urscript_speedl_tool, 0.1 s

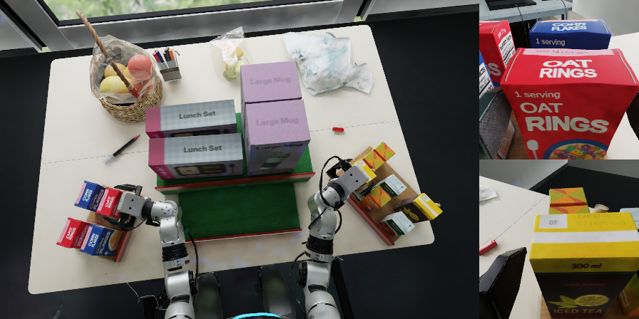R 328 813 226, 77 31 56, 59 -1 -81, 81. L -362 818 143, -97 14 21, 21 2 98, 81. Camera 926, -1 95 31, 100 1 0

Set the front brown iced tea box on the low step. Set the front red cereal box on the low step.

speedl(in_tool([0.002, 0.002, -0.003, 0.00, 0.00, 0.00]), a=5) # right
rq_move(121) # right
speedl(in_tool([0.004, 0.000, -0.003, 0.00, 0.00, 0.00]), a=5) # left
rq_move(95) # left
